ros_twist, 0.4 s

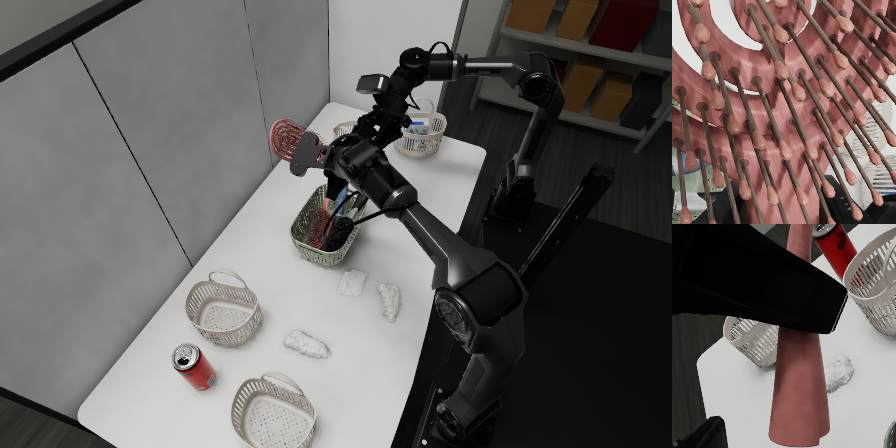R 344 -60 330, 20 91 -36, 79 -37 -49, 56. L 382 8 328, 47 -58 -67, -8 -78 62, 22. Camera 137 558 897, 25 -56 -79, -91 -41 0

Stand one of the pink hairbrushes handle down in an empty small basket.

right_twist: {linear: {x: 0.000, y: 0.021, z: -0.008}, angular: {x: 0.00, y: 0.00, z: 0.00}}
right_gripper: {position: 0.055}
left_twist: {linear: {x: 0.000, y: 0.000, z: 0.000}, angular: {x: 0.00, y: 0.00, z: 0.00}}
left_gripper: {position: 0.000}
